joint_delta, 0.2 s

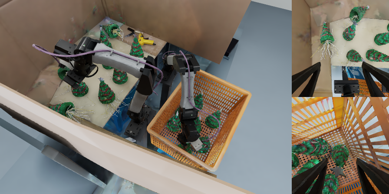R joints 125 136 83 -14 -10 -23, -310 182 -55, -36 21 -91, 50 86 0, 62. L joints 14 76 90 -79 6 12, 278 259 301, 44 -1 -90, 1 -100 1, 90. Camera -235 586 968, 24 -48 -85, -89 -45 0

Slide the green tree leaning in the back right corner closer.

R499550484562502494501
